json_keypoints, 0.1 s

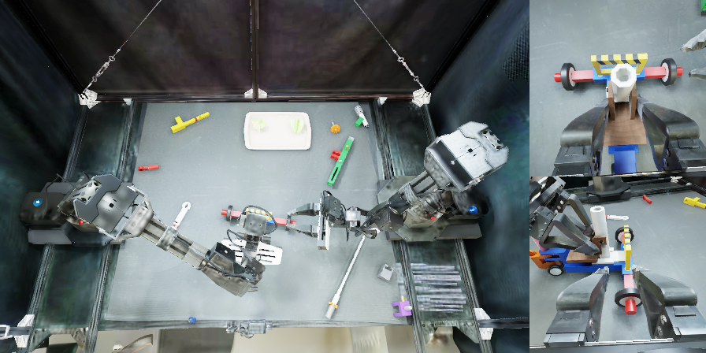R -50 -95 95, 14 95 -27, 99 -16 -5, 25. L -82 2 77, 70 -12 -70, -17 -98 0, 31. Camera -319 -5 974, 41 -2 -91, -2 -100 2
{"right": {"points": [-66.4, -209.0, 127.6, -72.4, -91.2, 95.8, -27.6, -98.3, 93.6]}, "left": {"points": [-166.2, 17.1, 160.7, -86.3, -22.8, 76.5, -77.4, 27.7, 76.6]}}

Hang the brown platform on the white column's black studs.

{"right": {"points": [-70.7, -223.8, 131.6, -83.0, -107.4, 96.6, -38.1, -112.6, 93.0]}, "left": {"points": [-166.3, 17.1, 160.8, -83.7, -7.4, 76.6, -80.3, 12.3, 76.7]}}
